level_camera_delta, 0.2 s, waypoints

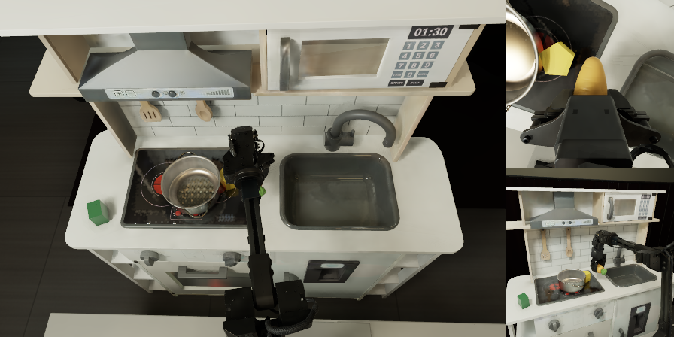R -41 652 356, 2 99 12, 92 -6 39, 35. Camera 724, -5 87 50, 100 6 0

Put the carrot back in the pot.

R426479501506489499485
